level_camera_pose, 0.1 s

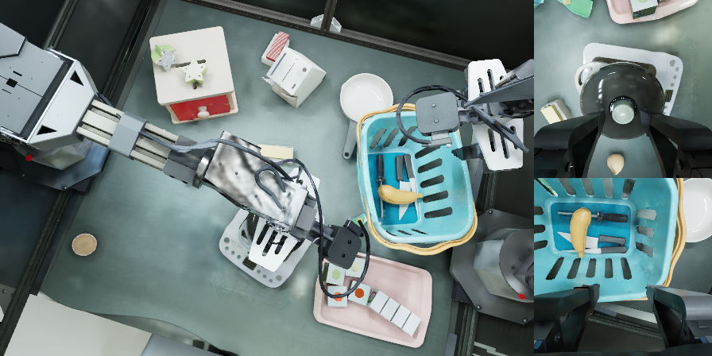R 312 526 197, -1 100 8, -9 -9 99, 46. L 23 596 61, 0 100 0, -46 0 -89, 40. Camera 719, 1 97 23, 100 -1 0
R578631299499600508491491599046 L506649265500600500454500411040

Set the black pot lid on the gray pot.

R578631299499600509491491599046 L506649265500600500454500411044
